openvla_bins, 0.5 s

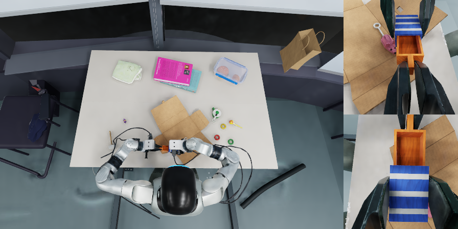R 0 188 1000, -68 27 68, 0 -93 36, 36. L -65 185 992, 87 19 46, -2 94 -35, 6. Camera 1079, 1 -33 -94

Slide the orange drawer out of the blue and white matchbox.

128 128 128 128 128 128 96 126 128 127 128 128 128 4
